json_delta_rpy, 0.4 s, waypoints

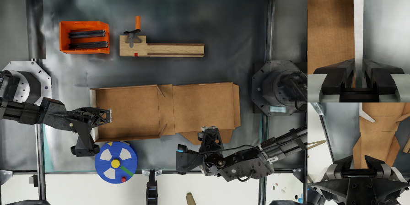R -188 -172 92, 13 8 -99, 99 4 13, 45. L -94 214 28, 0 -1 -100, -6 100 -1, 8. Camera -22 5 864, -3 -1 -100, 0 -100 1

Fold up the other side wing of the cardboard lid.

{"right": {"position": {"x": -5.7, "y": -27.1, "z": -7.1}, "rotation": {"roll": -3.0, "pitch": -2.2, "yaw": 0.2}, "grip": 0.86}, "left": {"position": {"x": 0.3, "y": 2.5, "z": -1.3}, "rotation": {"roll": -0.1, "pitch": -0.1, "yaw": -0.4}, "grip": 0.00}}
